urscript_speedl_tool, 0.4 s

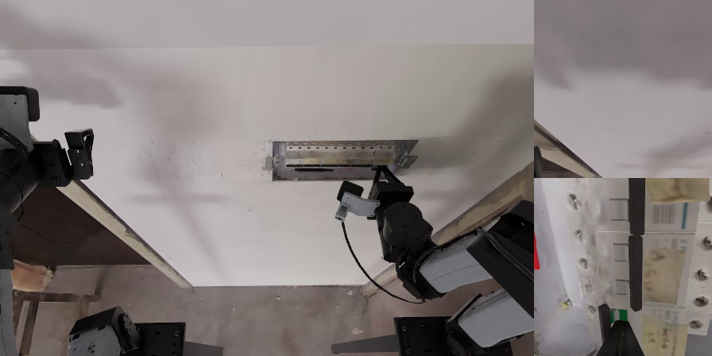R 234 707 347, 1 21 98, 3 -98 21, 0. L -319 481 295, -2 54 84, 100 1 1, 98. Camera 790, -1 91 42, 100 1 0

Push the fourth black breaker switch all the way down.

speedl(in_tool([0.096, 0.057, -0.056, 0.01, 0.00, -0.01]), a=5) # right
rq_move(255) # right
speedl(in_tool([0.000, 0.000, 0.000, 0.00, 0.00, 0.00]), a=5) # left
rq_move(0) # left
